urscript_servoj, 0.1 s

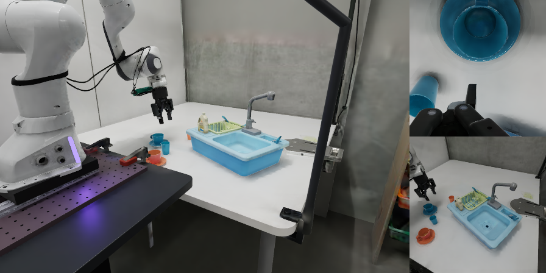R joints 26 40 -13 -114 -4 151 106, 585 102 119, 2 -19 -98, 100 8 0, 70. Camera -314 -653 454, 81 48 -34, 51 -86 0
servoj([0.4514, 0.7005, -0.2263, -1.9899, -0.0737, 2.6326, 1.8549])
rq_move(52)

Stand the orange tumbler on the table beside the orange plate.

servoj([0.2860, 0.7582, -0.1259, -1.8615, -0.0399, 2.5904, 1.6366])
rq_move(51)
